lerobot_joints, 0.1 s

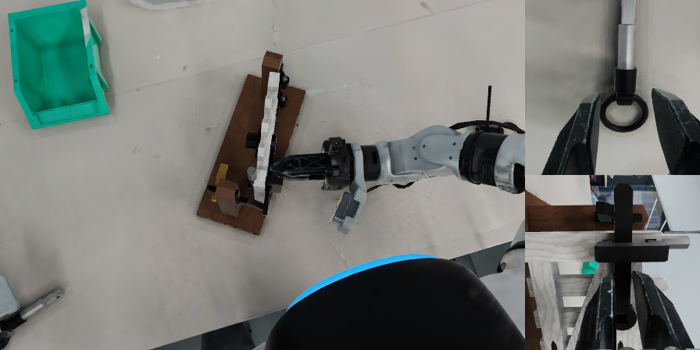R joints -56 -61 87 6 -42 -26 -47, 252 -25 101, 24 97 -1, 0 1 100, 12. L joints -60 97 -103 37 -39 -32 -58, 176 393 38, 5 -17 -98, -96 -29 0, 34. Camera 91 48 675, 27 -8 -96, -30 -95 0
{"right_j1.pos": -55.7, "right_j2.pos": -60.8, "right_j3.pos": 86.9, "right_j4.pos": 6.2, "right_j5.pos": -42.3, "right_j6.pos": -25.5, "right_j7.pos": -46.7, "right_grip.pos": 15, "left_j1.pos": -59.7, "left_j2.pos": 97.4, "left_j3.pos": -103.1, "left_j4.pos": 37.0, "left_j5.pos": -38.9, "left_j6.pos": -31.6, "left_j7.pos": -58.0, "left_grip.pos": 41}

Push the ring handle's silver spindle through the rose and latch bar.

{"right_j1.pos": -55.7, "right_j2.pos": -60.8, "right_j3.pos": 86.9, "right_j4.pos": 6.2, "right_j5.pos": -42.3, "right_j6.pos": -25.5, "right_j7.pos": -46.7, "right_grip.pos": 0, "left_j1.pos": -57.6, "left_j2.pos": 94.2, "left_j3.pos": -104.1, "left_j4.pos": 38.1, "left_j5.pos": -38.7, "left_j6.pos": -31.0, "left_j7.pos": -54.6, "left_grip.pos": 41}
